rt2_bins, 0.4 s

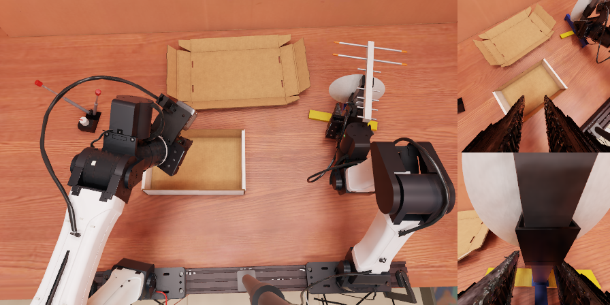R 433 -302 64, 93 -22 -29, -23 -97 1, 47. L 287 129 245, 46 -39 -80, -61 -79 4, 29. Camera 38 30 885, 33 0 -95, -3 -100 -1

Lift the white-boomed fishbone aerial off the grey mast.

0 128 128 127 129 128 128 255 128 128 128 128 128 128 177
